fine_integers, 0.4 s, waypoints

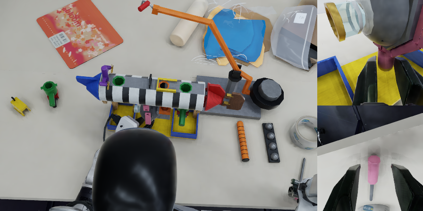R 146 -383 21, 20 -5 -98, 35 94 2, 35. L 342 10 44, 78 -61 -11, -62 -79 -1, 18. Camera -101 -28 893, 50 1 -87, 3 -100 0
14628,-38344,2052,5215,28868,-238,3463,34244,1015,4376,19530,-6795,17473,1793

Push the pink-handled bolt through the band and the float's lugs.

14660,-38470,1583,5177,28915,-290,3600,34230,987,4362,19565,-6817,17461,512
